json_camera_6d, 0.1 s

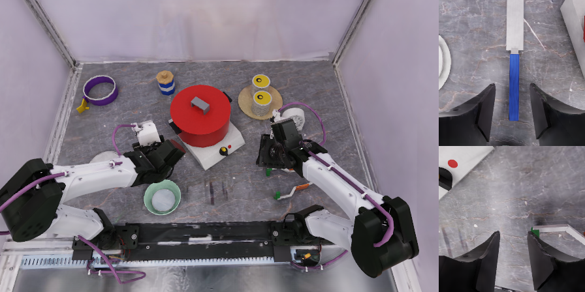R 151 50 906, -24 -4 97, 96 11 25, 34. L -221 29 916, -30 -41 86, 94 -29 19, 44. Camera 903, 1 -47 -88
{"right": {"position": [0.151, 0.050, 0.906], "rotation": [0.118, -0.993, -0.011, 0.963, 0.112, 0.245], "gripper": 0.034}, "left": {"position": [-0.221, 0.029, 0.916], "rotation": [-0.176, -0.864, -0.472, 0.938, -0.294, 0.187], "gripper": 0.044}}

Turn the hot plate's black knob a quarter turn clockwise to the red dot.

{"right": {"position": [0.117, 0.025, 0.908], "rotation": [-0.057, -0.968, -0.246, 0.945, -0.131, 0.299], "gripper": 0.034}, "left": {"position": [-0.221, 0.029, 0.916], "rotation": [-0.176, -0.864, -0.472, 0.938, -0.294, 0.187], "gripper": 0.045}}
